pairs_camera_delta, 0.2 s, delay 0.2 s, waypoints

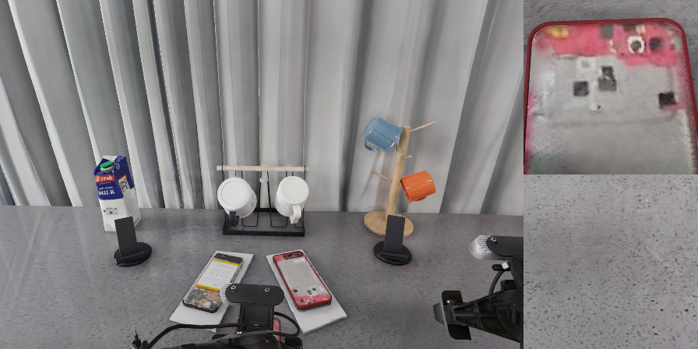R 307 193 428, 0 38 92, 100 0 0, 99. L -7 276 468, 1 46 89, 100 3 -3, 76. Camera 476, 0 -92 -39

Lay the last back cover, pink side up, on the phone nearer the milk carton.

R: position x=+1 y=-1 z=+0 rotation rx=-0.1 ry=-0.1 rz=-0.6 grip=+1 | L: position x=-1 y=-16 z=-4 rotation rx=+1.3 ry=+0.2 rz=-0.6 grip=-6
